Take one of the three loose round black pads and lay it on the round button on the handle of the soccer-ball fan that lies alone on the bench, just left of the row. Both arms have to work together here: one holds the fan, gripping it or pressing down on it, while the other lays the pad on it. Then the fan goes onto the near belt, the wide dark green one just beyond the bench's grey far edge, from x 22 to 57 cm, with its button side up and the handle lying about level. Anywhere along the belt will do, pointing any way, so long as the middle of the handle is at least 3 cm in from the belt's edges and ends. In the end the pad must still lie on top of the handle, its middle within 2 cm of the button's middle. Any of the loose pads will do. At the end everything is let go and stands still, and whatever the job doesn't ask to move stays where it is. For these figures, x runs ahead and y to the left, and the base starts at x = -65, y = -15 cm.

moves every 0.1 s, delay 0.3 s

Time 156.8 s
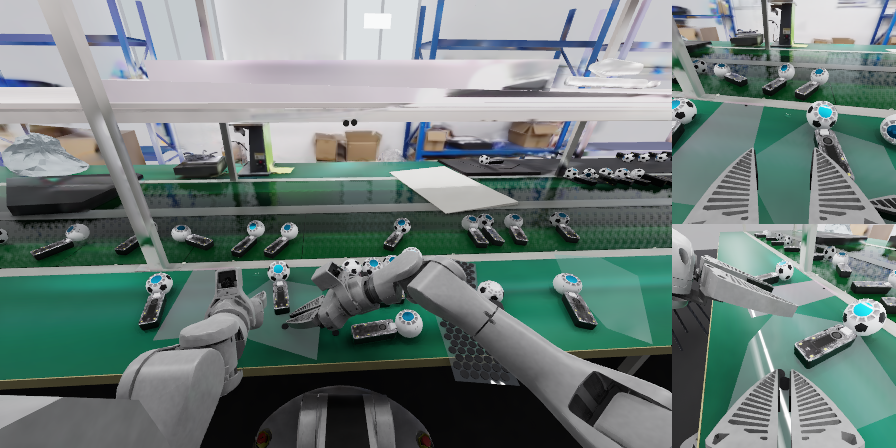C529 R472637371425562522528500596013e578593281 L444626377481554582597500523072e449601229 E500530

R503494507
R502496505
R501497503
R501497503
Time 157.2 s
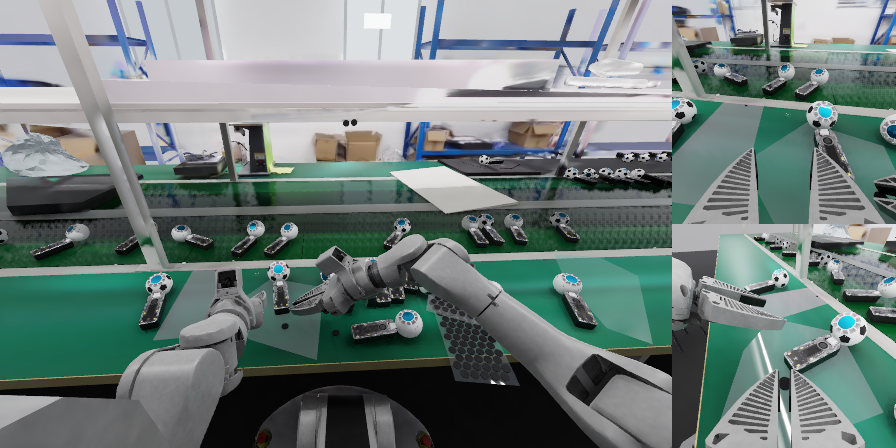C529 R474632374425562522528500596013e579591285 L444626377481554582597500523072e449601229 E500530

R501497503
R501497503
R501499502
hold
hold
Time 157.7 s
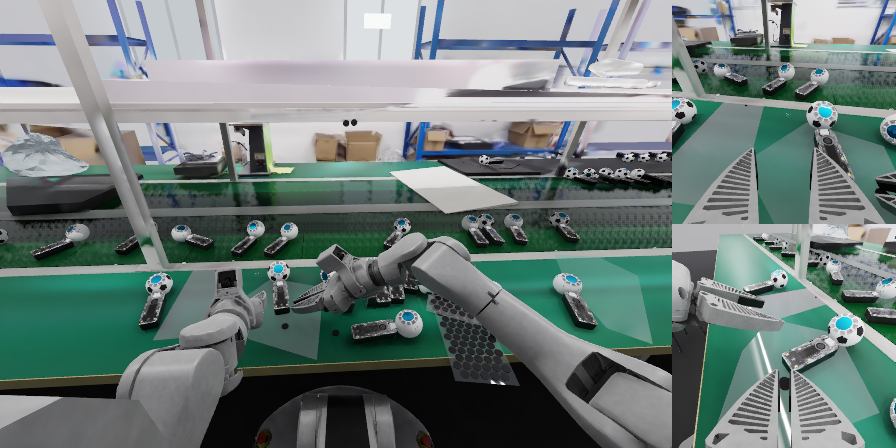C529 R474632375425562523528500596013e579591285 L444626377481554582597500523072e449601229 E500530

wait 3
R501498502 L503500501
R502497505 L507501501501501500500
R505493515500502500500 L517502504502504500500
R506489523 L524503506502505500500
R501487527500503500500 L527504507502506500500
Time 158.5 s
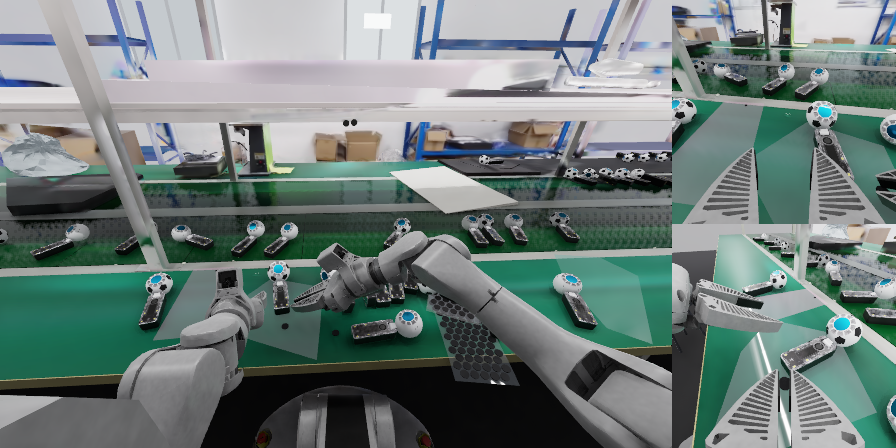C529 R475631376425562522529500596013e578590287 L445626377482554582598500522072e448601229 E500530

R496486531501503500500 L527505507502506501500
R487489529501503500500 L525509509501504501500
R480493527501503500500 L523511510
R474499520501503500500 L515513513e498502511
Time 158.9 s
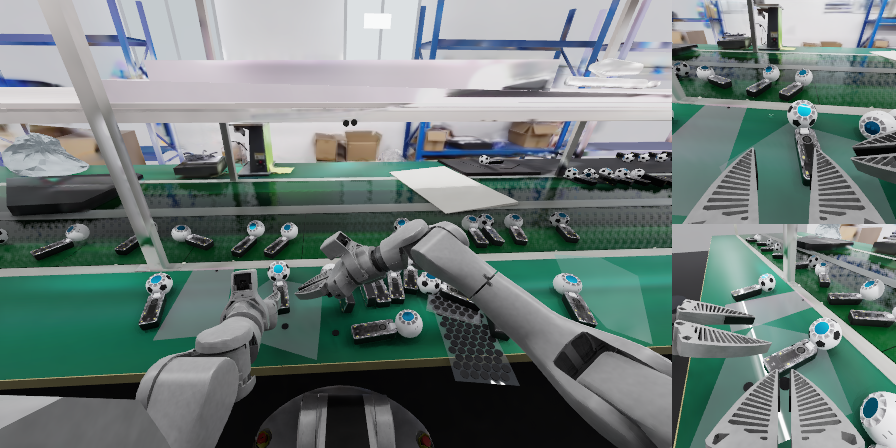C529 R476627386426562525533500595013e575587292 L455628380488551585599499514072e447601230 E500530

R473503516501503500500 L508516515e495502511
R474507509 L503515514
R476508507501501500500 L501513511
R481508504 L499509508
